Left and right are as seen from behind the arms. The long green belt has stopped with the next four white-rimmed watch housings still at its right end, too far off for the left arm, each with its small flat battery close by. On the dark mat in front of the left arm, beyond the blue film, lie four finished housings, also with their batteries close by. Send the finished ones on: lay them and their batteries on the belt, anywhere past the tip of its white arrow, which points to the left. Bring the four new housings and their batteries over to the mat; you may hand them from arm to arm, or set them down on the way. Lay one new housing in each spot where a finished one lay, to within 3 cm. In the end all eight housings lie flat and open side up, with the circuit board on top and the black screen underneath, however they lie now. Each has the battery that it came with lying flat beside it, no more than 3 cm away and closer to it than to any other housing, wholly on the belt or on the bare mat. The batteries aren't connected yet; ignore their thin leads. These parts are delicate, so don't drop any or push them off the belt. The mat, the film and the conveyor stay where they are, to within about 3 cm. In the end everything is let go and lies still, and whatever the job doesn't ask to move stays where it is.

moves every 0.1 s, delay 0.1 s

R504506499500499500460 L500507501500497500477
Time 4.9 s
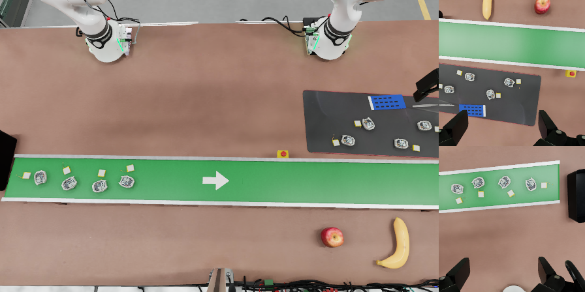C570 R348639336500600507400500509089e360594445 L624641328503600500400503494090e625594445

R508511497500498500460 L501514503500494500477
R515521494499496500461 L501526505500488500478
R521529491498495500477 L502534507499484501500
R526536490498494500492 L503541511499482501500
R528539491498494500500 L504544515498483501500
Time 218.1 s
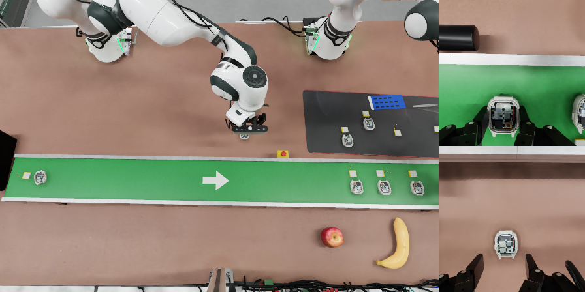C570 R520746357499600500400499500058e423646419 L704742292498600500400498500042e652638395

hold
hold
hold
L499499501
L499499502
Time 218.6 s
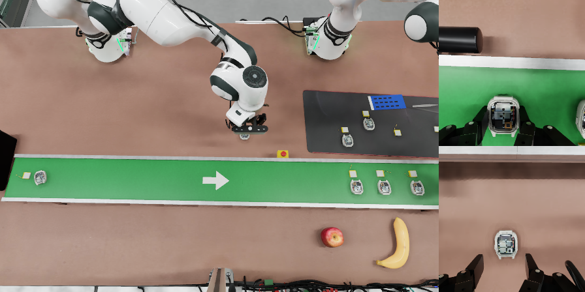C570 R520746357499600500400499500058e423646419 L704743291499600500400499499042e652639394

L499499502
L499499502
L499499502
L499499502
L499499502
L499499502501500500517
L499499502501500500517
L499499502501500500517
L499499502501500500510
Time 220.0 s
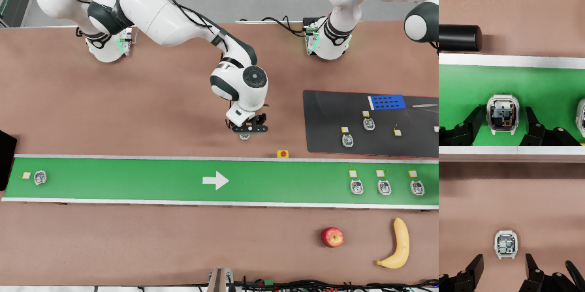C570 R520746357499600500400499500058e423646419 L704743291499600500400499499059e652638394

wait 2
R500493500 L500492500
R500486500 L500486500
R494475499501497500500 L495476502
R488467499501495501500 L491468504
R471467498501492501490 L477472509500500500508
R457471497502491502490 L465479515500500500508
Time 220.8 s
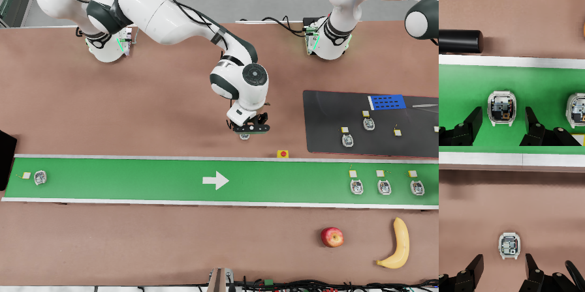C570 R521741354501600498400501497058e422644419 L703736291499600500400499499059e651636396

R452479500502491502491 L462489519500500500508
R446485502503491502500 L459497522
R445490504502491501500 L460501523
R445492506502491501500 L462503524
R444493506502491501500 L461503524
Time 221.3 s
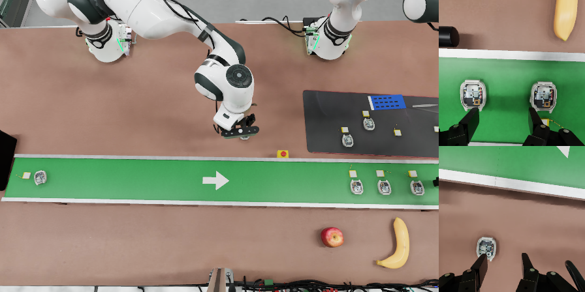C570 R507736349499600498401499486049e414633418 L689731294499600501400499499067e645626400

R442493506502490501500 L459502524
R445493506502490500500 L460501523
R444493506502490500500 L459501523
R444493506501490500500 L458501523
R446493507501491500500 L460501522
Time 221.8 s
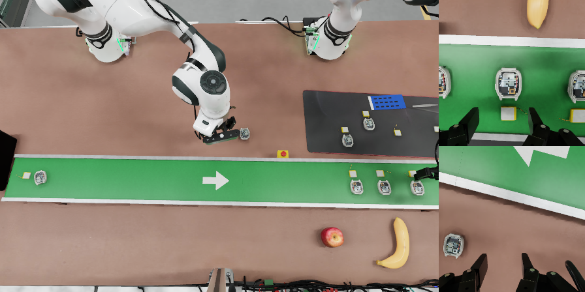C570 R489735345499600499403498475049e405624418 L675732300499600502400499499067e638618405

R446493507501491500500 L459501522
R445493507501490500500 L459501522
R447493507501490500500 L460501522
R447493507501490499500 L460500522
R446494507501490499500 L459500522
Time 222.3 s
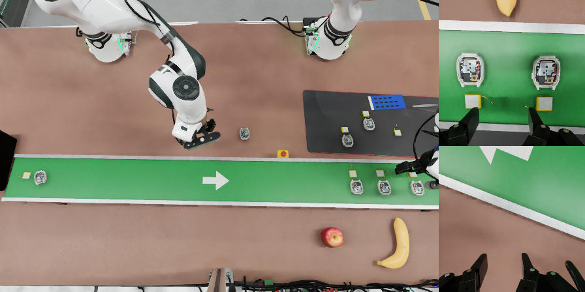C570 R472734341498600499407498464049e396616419 L660732305499600502400499499067e633612410

R448494507501491499500 L461500521
R447494507501491500500 L460500521
R448494507501490500500 L460500521
R450494507501490500500 L461500520
R450494507500490500500 L461500520
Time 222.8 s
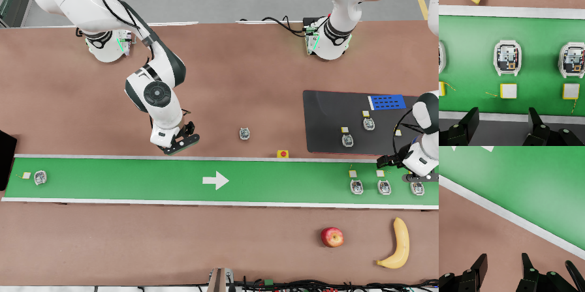C570 R454734337499600500412499453049e388611420 L644733311499600502400499499067e629608415

R449495506500490500500 L460500520
R451495507500491499500 L462500520
R450495507500491499500 L461499520
R449495506500490500500 L461499520
R450494506500490500500 L462499520
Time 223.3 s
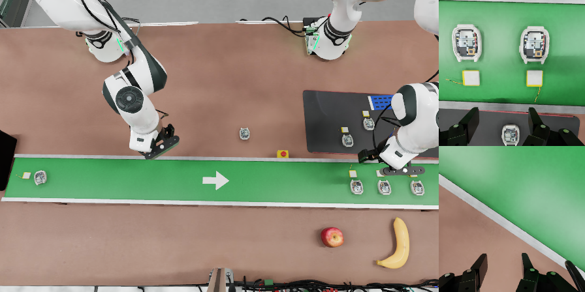C570 R437734333499600499418499443049e382608422 L629733316499600502400499499067e625604419

R450494506500490500500 L462499520
R450495505500490500500 L461500520
R451495506500491500500 L463500519
R450495505500491500500 L462499519
R449495505500491500500 L462499519
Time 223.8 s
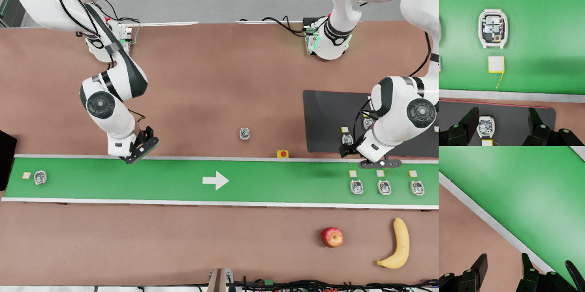C570 R420733330499600499425499434049e376605423 L614733322500600502400500499067e621602423

R451495505500491500500 L463499518
R451496505500491500500 L462499518
R451496505500490500500 L462499519
R453496505500490500500 L463499518
R453496505500491500500 L463499518
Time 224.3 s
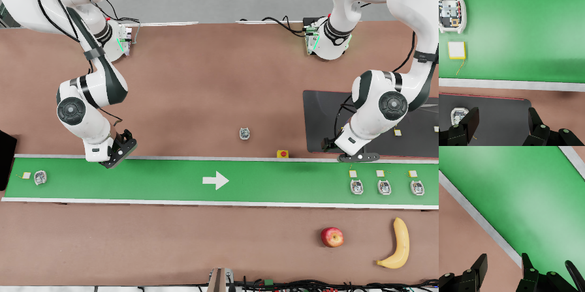C570 R402733326499600499433499425049e371604423 L599733328500600502400500499067e618601426

R452495505500491500500 L463499518
R454495505500491500500 L464500518
R454495505500490500500 L463500518
R454495505500490500500 L462500518
R456496505500491500500 L464499517
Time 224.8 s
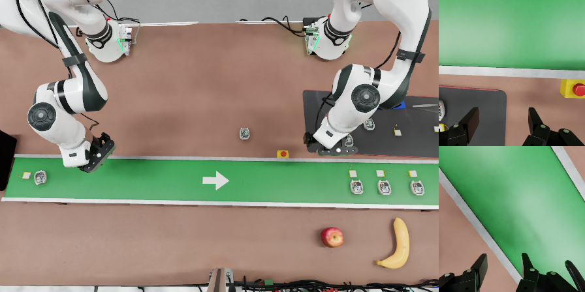C570 R384733322499600499443499418049e367604423 L584734333500600502400500499067e615600428

R455496504500491500500 L463499517
R455495503500491500500 L463499517
R457495502500491500500 L464499516
R457495500501490500500 L464501516
R457495498501490499500 L463502516
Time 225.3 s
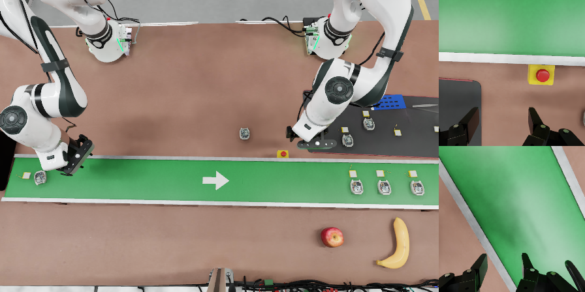C570 R367732320499600499452498412049e362604423 L569734339500600502400500499067e612600429

R458497498501491499500 L464503515
R457499498502491499500 L463506514
R456501497502491500500 L461509513
R459501497503491500500 L462512511
R459501497503490500500 L461517510
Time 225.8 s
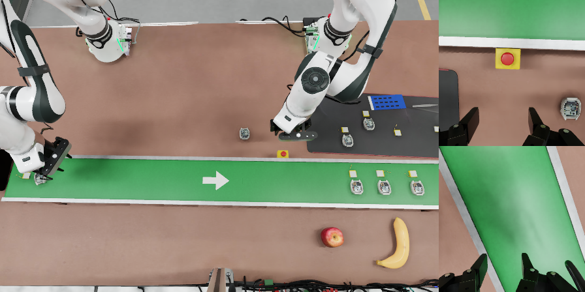C570 R349731316499600497463496407049e357605422 L556734345500600501400500499067e608601430

R458501497503490499500 L460520509
R459501497503490499500 L460522507
R457501497503491499500 L458524506
R457501496503491499500 L457525505
R460501496503491499500 L459525504
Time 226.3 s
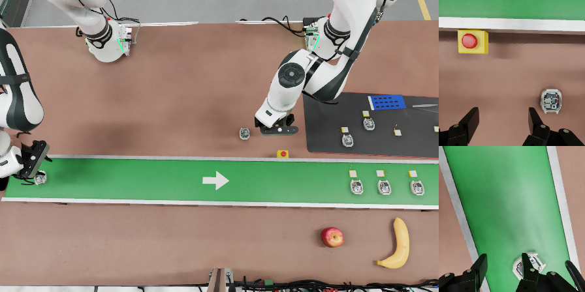C570 R332730313499600496474496403049e352607419 L543738352501600501400501499067e604603428

R462501496503491499500 L459526504
R466501497503491499500 L462525503
R471501498503492499500 L465523502
R477501499503494499500 L470521501
R485501501503496499500 L477516499
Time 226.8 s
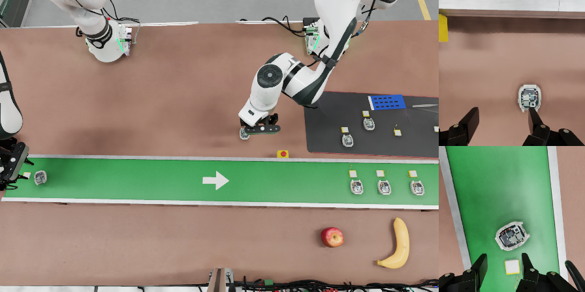C570 R317730309498600496485496401049e347611416 L531745355501600501400501499067e598607424

R489501502503496499500 L481514498
R491500504503496499500 L483512498
R491500505503497499500 L483512498
R491500505503497499500 L483512499
R491500505503498499500 L483512499
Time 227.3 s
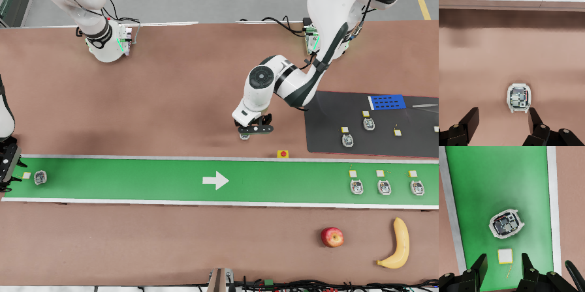C570 R312731308498600496489496401049e345613414 L526748357501600501400501499067e595609423

R491500505503498499500 L483512499
R491500505503498499500 L484512498
R494500506503498499500 L486511498
R497500506503498499500 L489509497
R499500507503499499500 L491508496
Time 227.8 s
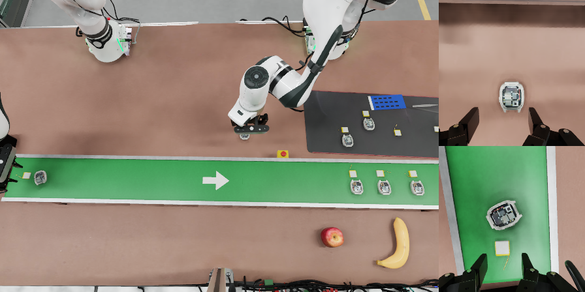C570 R309730307498600496491496401049e344614413 L523750358501600501400501499067e593610422

R501500507503499499500 L492507496
R501500508503499499500 L492507496
R501500508503499499500 L492507496
R501500507 L493507497
R500500504 L495505498
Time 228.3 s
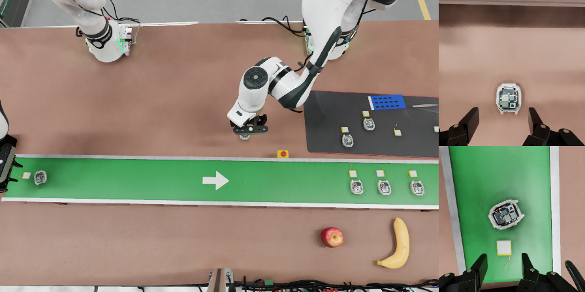C570 R309731308499600498492498400049e344614413 L522750357500600500400500499067e593611421

R500500503 L497503499
hold
hold
L501498500
L502498501
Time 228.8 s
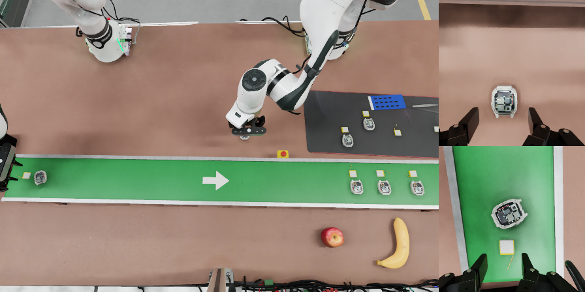C570 R308731309499600499492499400049e344614413 L520752357499600500400499499067e592613420

L502498501
L502498501
L502498501
L502498501
L502498501
L502498501
L502498501
L502498501
R500506501 L503505501
R501513500 L503512501
R501519500 L503518502
R501523499 L502523502
R499523497 L501525501
R498521496 L500524500
R498518496 L500521499
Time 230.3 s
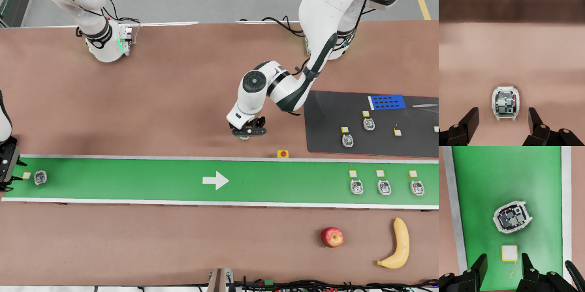C570 R309735310500600501492501400049e343615412 L521755357500600500400500499067e591614419

R498516496 L500519498
R498513496 L500517497
R498513496 L500516497
R498513496 L500516496
R498511496 L500514496
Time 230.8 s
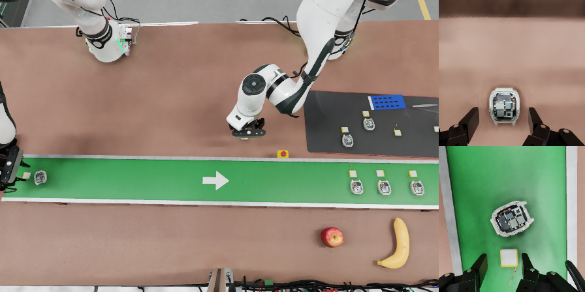C570 R309739310500600501492501400049e343617410 L521759358499600500400499499067e590615418

R498509496 L500512496
R498506496 L500510495
R498505496 L500508495
R498505497 L500507495
R499504498 L499505496
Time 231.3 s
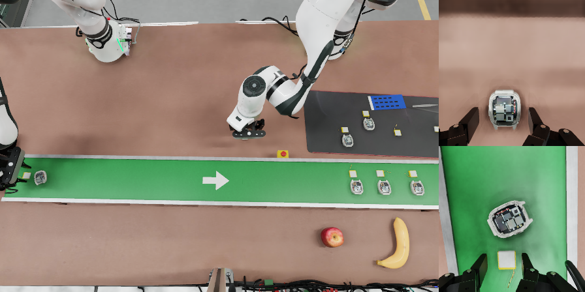C570 R309741309500600500492500400049e342617410 L521762358499600500400499499067e589616417

R499502499 L498503498
L497501499
L497499499
L498499500
hold
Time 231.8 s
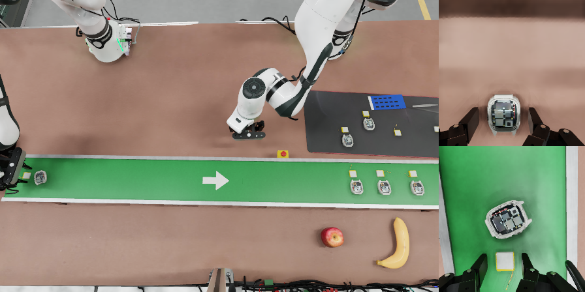C570 R309742309500600499492499400049e342618409 L521763357499600500400499499067e589617416

hold
L502500501
L502500501
hold
hold
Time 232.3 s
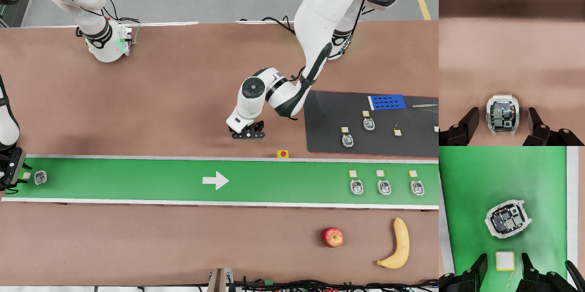C570 R309742309500600499492499400049e342618409 L521763357499600500400499499067e588617416

hold
hold
R500499500500500500460 L501500502501499500460
R500499500500500500460 L501500502501499500460
R500499500500500500460 L501500501501499500460
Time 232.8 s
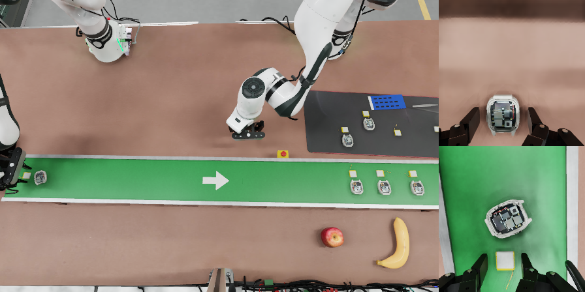C570 R309742309499600499492499400040e342618409 L521763357499600500400499499056e588617416

R500499500500500500468 L501499501500499500460
R500499500500500500476 L500499501500499500460
R500499500500500500476 L500499501500499501460
R500499500500500500476 L500499501500500501460
hold
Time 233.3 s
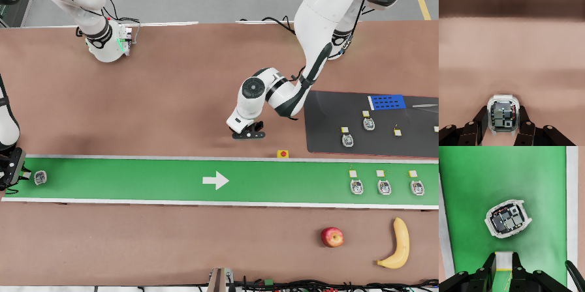C570 R309742308499600499492499400024e342617410 L521763357500600500400500498042e589617416

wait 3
R501493501 L500492501
R501486501 L500485501
R506476502501502500490 L504473500
R511468505501504499490 L508462500
R526472509502507499490 L520461501
R538478512502509499490 L531463503
R542488514502508499490 L533471506
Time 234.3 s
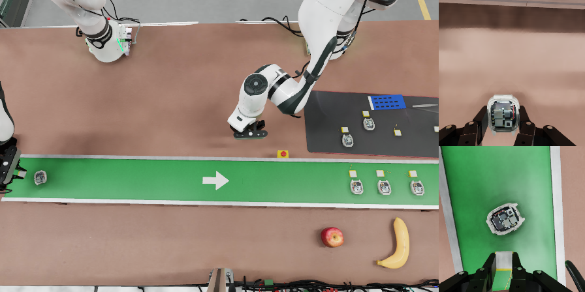C570 R311733308499600498487498401024e344614412 L523756354499600498400499497042e591614419

R547496518502508499490 L536478507
R547500520502508499490 L536483507
R545501520501508499490 L535485507
R546501519500508499490 L536486506
R547500518499509499490 L536487505
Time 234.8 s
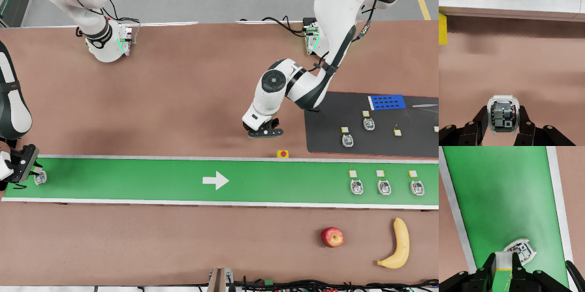C570 R328731311499600500477500403024e350610416 L535750353500600499400500497042e598608422

R546500517499509499490 L535487504
R547500517499509499490 L535488503
R547501516499509500490 L535489502
R545501515499508500490 L534490502
R546501516499508500490 L536490502
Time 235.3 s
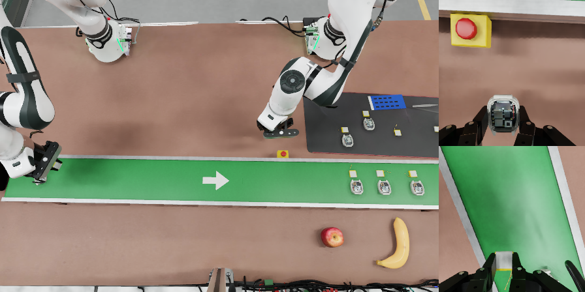C570 R345731315499600500466499406024e356606420 L548748353500600500400500497042e604604425

R546501516500508500490 L537491501
R543501515499508500490 L536491501
R544501515499508500490 L536492500
R544501515499509500490 L537492500
R542500515499508500490 L535492500
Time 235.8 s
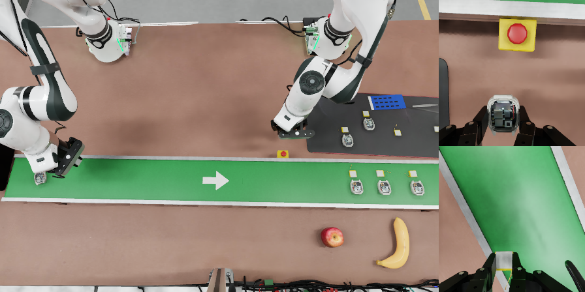C570 R363731319499600500456500410024e361604422 L561748352500600501400500497042e608602427

R543500515499508500490 L536492500
R544500514499508500490 L536492500
R542500514499508500490 L535492500
R543501514499509500490 L536492500
R543501514499509500490 L536492499
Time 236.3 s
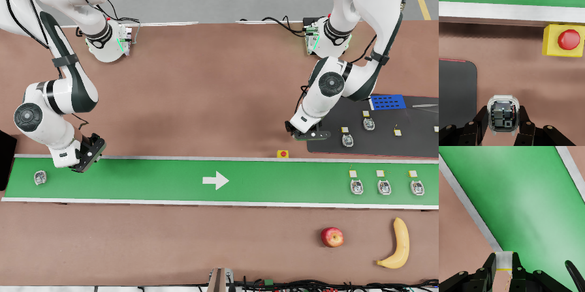C570 R380732323499600500446500416024e365603424 L574748351500600501400500497042e612600429

R542501514499508500490 L535492499
R543501513499508500490 L535492499
R543501513499508500490 L535492499
R542501513499508500490 L534492500
R542501513499508500490 L535492500
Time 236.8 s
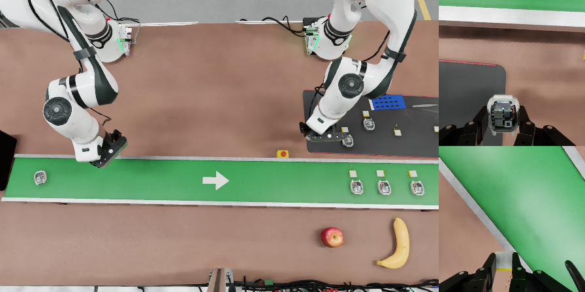C570 R398732327500600500437500423024e370603425 L588748349500600501400500497042e616599430

R543501512499509500490 L536492499
R542502511499508500490 L534492499
R543502510499508500490 L535492499
R545502509500508500490 L535492499
R544503507500508500490 L533492499
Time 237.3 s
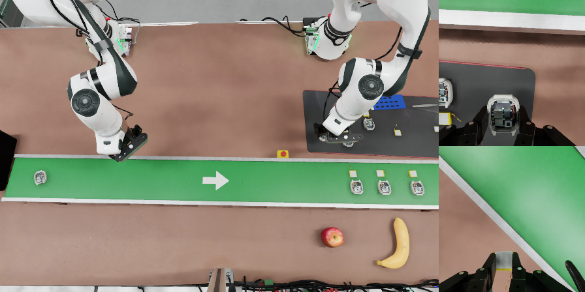C570 R414732332499600500429499430024e374603426 L601748348500600501400500497042e619598431

R546504506500508500490 L534492499
R547505505500509500490 L534492499
R546507505501508500490 L533492499
R547507505501508500490 L534492499
R547507505501509500490 L535492498
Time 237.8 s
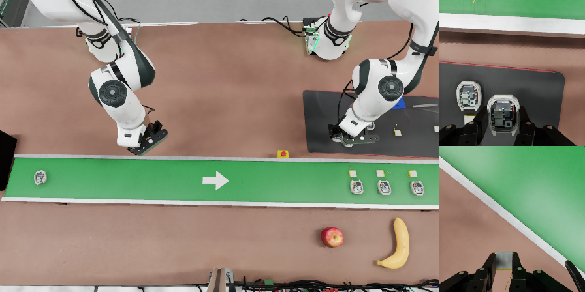C570 R431731336499600498421499438024e378604426 L614748347500600501400500497042e622598431

R546507505502509500490 L533492499
R547507506502508501490 L534492498
R547506506502508501490 L534492498
R546506506502508501490 L533492497
R547506506502508501490 L533492496
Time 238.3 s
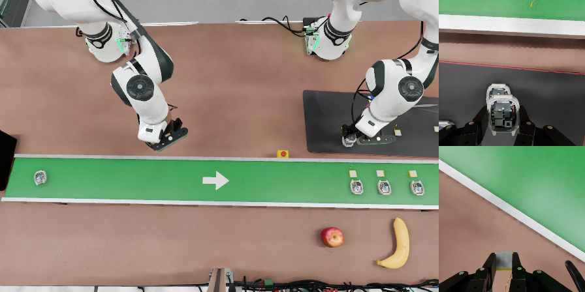C570 R448731340500600498415499448024e384607424 L627748346500600501400500497042e625598431

R547507506502509501490 L534492495
R546507506502508501490 L533492493
R547507506502508501490 L534493492
R548507506502508501490 L535493491
R546507506502508501490 L534494491
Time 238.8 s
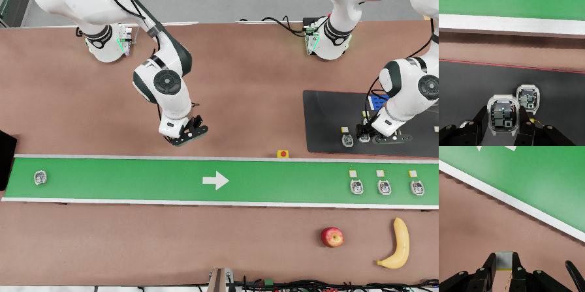C570 R465731343500600498410499457024e391611422 L640747346499600500400499497042e628598431

R547509506502509501490 L534496491
R548511506502509501490 L535498491
R546512505502508501490 L534500491501502501490
R547516505502508501490 L535502490
R547518504502509502490 L536504490
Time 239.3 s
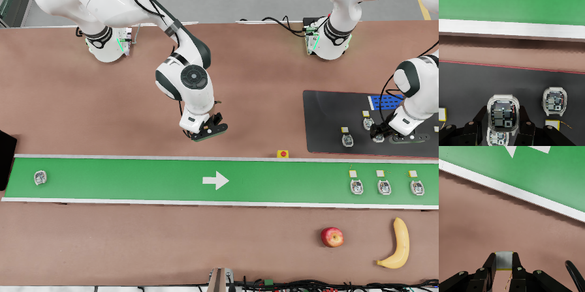C570 R482732348501600499405500468024e399617420 L653745345500600499400500497042e631598431

R545520503501509502490 L535505489
R544523503501508502490 L536506489
R544526503501508502490 L537506489
R541527502501508502490 L536506490
R541530502501509502490 L536508490
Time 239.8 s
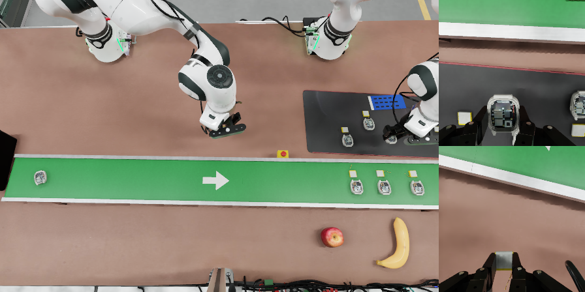C570 R499738351501600500402500478024e408626418 L666746343500600499400500497042e634600427

R541532501501509502490 L537509490
R540532501500508502490 L535510489
R537535501500509501490 L536515489
R532536500500509501490 L534519489
R526533499500508502490 L530521490
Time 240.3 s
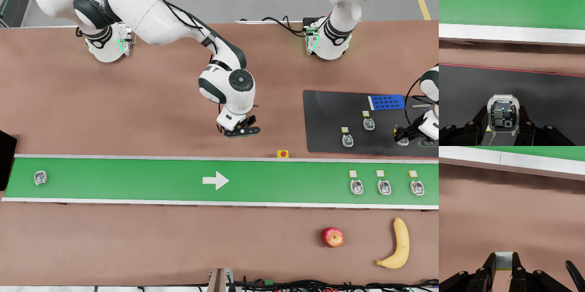C570 R513747354501600500401501490024e418639417 L678749342500600499400500497042e638603423

R517531497500507502490 L521524491
R511528496500506502490 L514524491
R506525497500505501490 L508522491
R502520497501504501490 L505518490
R502516499 L504514492
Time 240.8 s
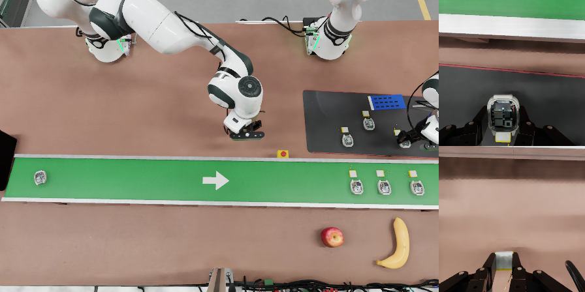C570 R518756355500600500400500498024e423649417 L684757342499600501400499497042e641608417

R504514501 L503511494
R505513503 L503510496
R505513504 L503509497
R505513505 L502508498
R505513505 L502508500
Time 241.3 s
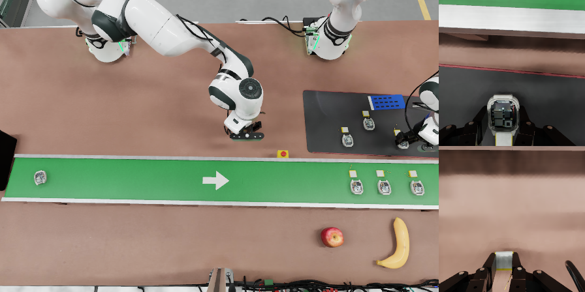C570 R519759356499600500400499499024e423651417 L684760343499600501400499497042e642609415

R505511503 L501506499
R504510501 L500505499
R503509499 L499504498
R503508498 L499503497
R503508498 L499503497
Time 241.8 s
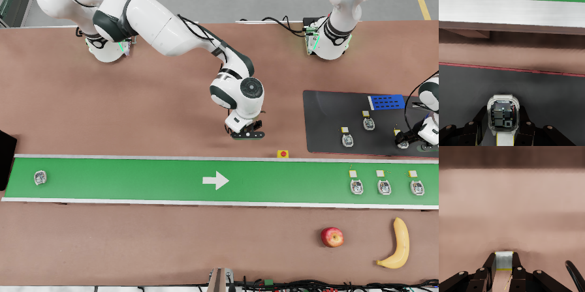C570 R519760357499600501400499499024e424652417 L685761343499600501400500497042e642610415

R503508498 L499503497
R503507498 L499503498
R503506499 L500503499
R503503500
R502500501
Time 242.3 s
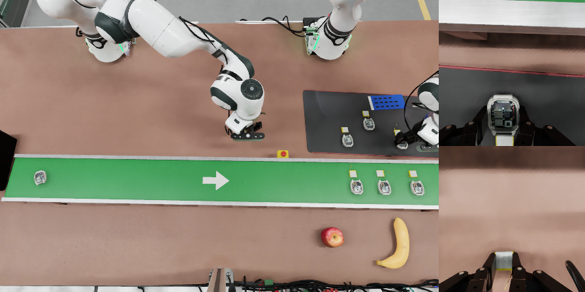C570 R519762356499600500400499499024e424654417 L685761343499600500400499499042e643610414

R501498501
R500498501
hold
hold
hold
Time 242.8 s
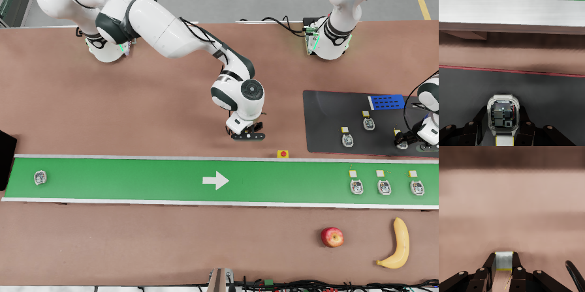C570 R520762356499600500400499500024e425654417 L685762343499600500400499499042e643610414

hold
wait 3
R499499501500499501514 L500499499500501500517
R499499501500499501514 L500499499500501500517
R499499501500499501514 L500499499500501500517
R498499501500499501508 L500499499500500500510
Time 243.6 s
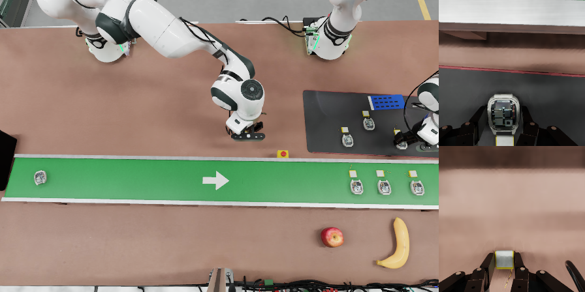C570 R520762356500600500400500500034e425654417 L685762343499600500400499499054e643610414

hold
R498499500
R498499500
hold
hold
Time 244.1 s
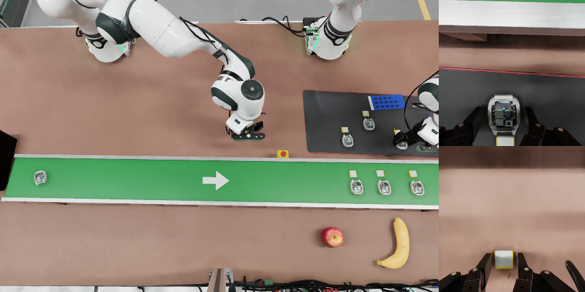C570 R520762357499600500400499499038e425654417 L685762342499600500400499499059e643610414

hold
hold
R500492499 L500493500
R500486499 L500486500
R500476500 L504475503500501500500
